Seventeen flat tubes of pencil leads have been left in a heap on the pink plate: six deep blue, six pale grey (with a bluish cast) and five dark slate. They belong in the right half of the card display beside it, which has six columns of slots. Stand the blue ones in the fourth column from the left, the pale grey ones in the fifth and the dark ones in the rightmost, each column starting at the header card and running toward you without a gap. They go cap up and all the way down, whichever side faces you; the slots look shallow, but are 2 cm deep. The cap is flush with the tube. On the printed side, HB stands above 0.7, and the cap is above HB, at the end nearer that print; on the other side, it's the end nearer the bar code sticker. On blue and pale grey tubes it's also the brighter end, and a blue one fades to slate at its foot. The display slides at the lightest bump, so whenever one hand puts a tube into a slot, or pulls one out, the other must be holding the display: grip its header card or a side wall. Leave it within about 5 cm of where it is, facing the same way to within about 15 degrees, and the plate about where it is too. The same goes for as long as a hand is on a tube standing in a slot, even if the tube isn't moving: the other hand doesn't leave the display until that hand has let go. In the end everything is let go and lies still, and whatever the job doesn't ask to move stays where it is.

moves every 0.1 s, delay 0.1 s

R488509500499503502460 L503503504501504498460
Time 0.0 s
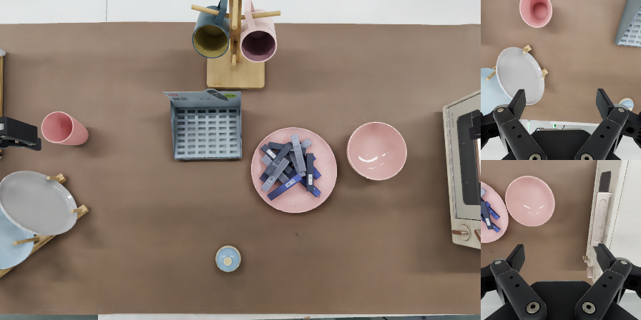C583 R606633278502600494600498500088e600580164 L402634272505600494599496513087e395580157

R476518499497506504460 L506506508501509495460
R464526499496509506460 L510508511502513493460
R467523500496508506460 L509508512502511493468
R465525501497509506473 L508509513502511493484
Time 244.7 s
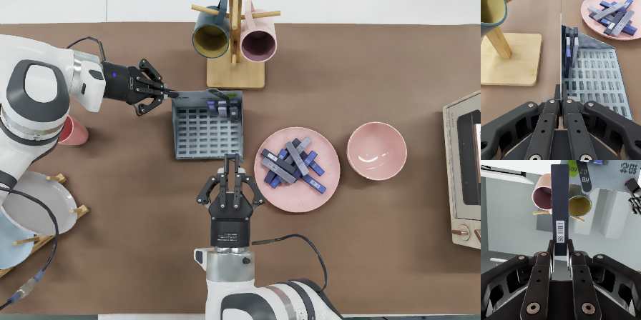C583 R494654272503507600401515502018e578582158 L459682313577564502502500400003e395601199

R495516472499503491490 L497506499
R489518479497503485490 L497506499
R485520486496503481490 L497506499
R486516494497503485490 L497506499
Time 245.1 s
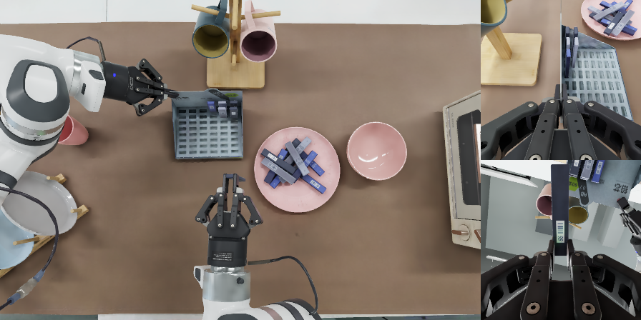C583 R493658263506510599403526503018e578582156 L459682313577564502502500400003e395601199

R482518498497503485490 L497506499
R479518502496504485490 L497506499
R477518503496504485490 L497506499
R479515504497503489490 L497506499
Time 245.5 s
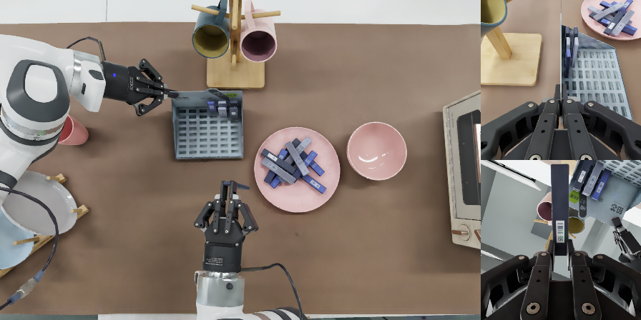C583 R492662260509514599409542503018e575582157 L459682313577564502502500400003e395601199

R480514504498503491490 L497506499
R482513504498503492490 L497506499
R483512504498503492490 L497506499
R482512503498503492490 L497506499
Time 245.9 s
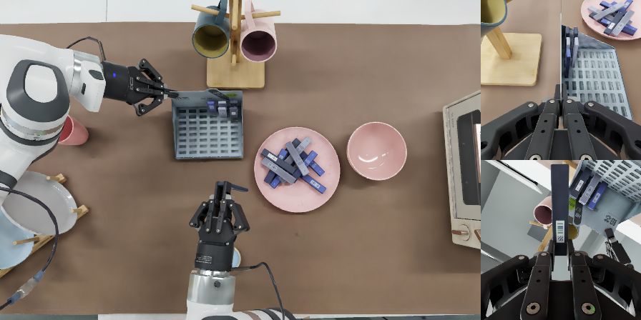C583 R489665260512517598414551502018e572584159 L459682313577564502502500400003e395601199

R483512503498503491490 L497506499
R483512503498503492490 L497506499
R485510504499503494490 L497506499
R487508504500502497490 L497506499
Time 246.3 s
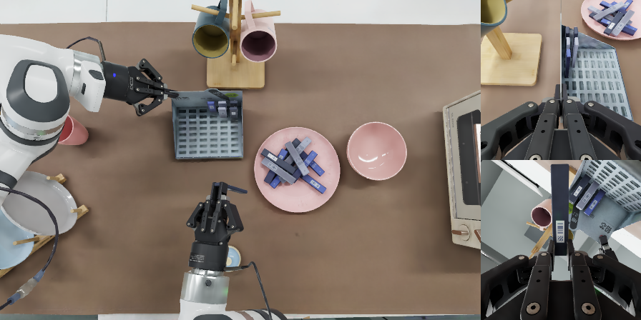C583 R487667260514519597419558501018e570585161 L459682313577564502502500400003e395601199

R489506504 L497506499
R490505504 L497506499
R490504504 L497506499
R490504504 L497506499
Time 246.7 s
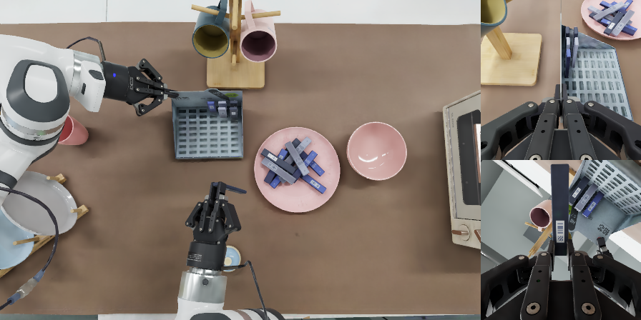C583 R486668260515519597420559500018e569586161 L459682313577564502502500400003e395601199

R491504503 L497506499
R493504503 L497506499
R496503502 L497506499
L497506499
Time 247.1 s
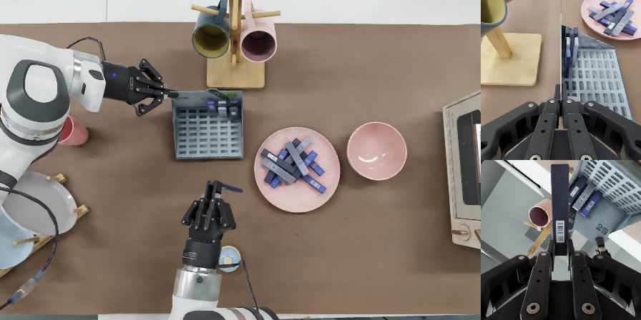C583 R484669261516518597420560502018e567587163 L459682313577564502502500400003e395601199

L497506499
R502497499 L497506499
R502497498 L497506499
R502497498 L497506499
R502497498 L497506499
R502497499 L497506499
R502497499 L497506499
R502497499 L497506499
R502497499 L497506499
R502498499 L497506499
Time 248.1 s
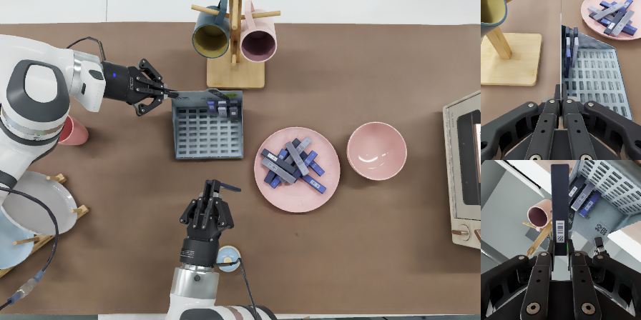C583 R483669261516518597420560502018e566588164 L459682313577564502502500400003e395601199

R502499499 L497506499
R503500499 L497506499
R503501499 L497506499
R503501499 L497506499
